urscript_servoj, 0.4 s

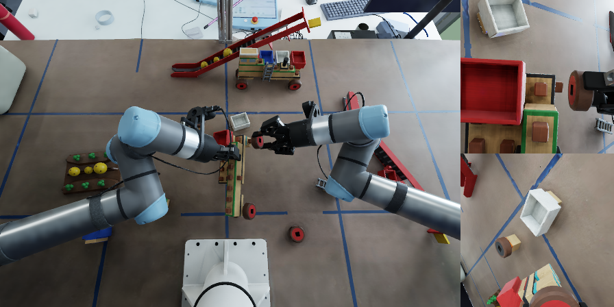R joints 33 -70 86 -12 114 -239, 420 -112 127, 13 76 -64, -48 -51 -71, 52. L joints -26 -125 -89 -142 -113 -81, 363 -27 127, 2 -64 -77, -13 -77 63, 32. Camera 184 -5 699, 32 -2 -95, -3 -100 1
servoj([0.5677, -1.2192, 1.5040, -0.2153, 1.9871, -4.1741]) # right
rq_move(105) # right
servoj([-0.4542, -2.1799, -1.5452, -2.4796, -1.9745, -1.4072]) # left
rq_move(161) # left

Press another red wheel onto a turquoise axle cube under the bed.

servoj([0.5611, -1.2007, 1.4776, -0.2070, 1.9747, -4.1809]) # right
rq_move(222) # right
servoj([-0.4542, -2.1799, -1.5466, -2.4787, -1.9745, -1.4072]) # left
rq_move(255) # left
